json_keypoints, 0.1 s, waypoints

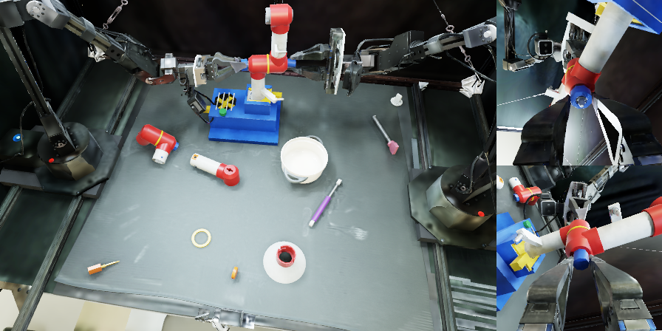R 239 -61 207, -17 99 0, 32 5 95, 19. L 216 65 206, 19 -98 2, 86 15 -48, 25. Camera -426 -59 777, 53 9 -84, 15 -99 -2
{"right": {"points": [258.5, -179.8, 206.6, 232.4, -62.5, 188.4, 244.9, -60.4, 225.0]}, "left": {"points": [194.1, 183.1, 203.3, 235.9, 68.7, 195.4, 197.0, 61.8, 216.9]}}

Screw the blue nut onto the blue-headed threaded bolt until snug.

{"right": {"points": [258.4, -179.8, 206.6, 235.5, -62.0, 197.3, 241.9, -60.9, 216.2]}, "left": {"points": [194.0, 183.9, 203.2, 241.5, 70.3, 190.2, 189.4, 61.3, 219.8]}}
